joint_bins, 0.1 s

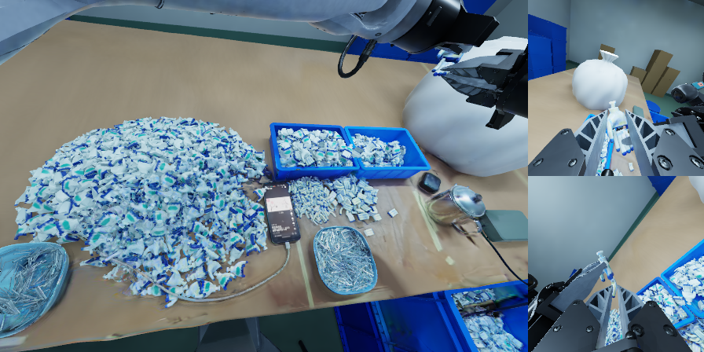R joints 40 41 -31 -128 137 28 -31, 397 -389 339, 90 17 -39, -23 -57 -79, 5. L joints 2 -103 7 -53 -104 13 -18, 423 -399 359, 5 -97 -25, -95 -13 30, 25. Camera 152 -21 470, 47 -20 -86, -15 -98 15

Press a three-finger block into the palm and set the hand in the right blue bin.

128 127 128 128 128 128 128 0 128 128 128 129 128 128 128 0
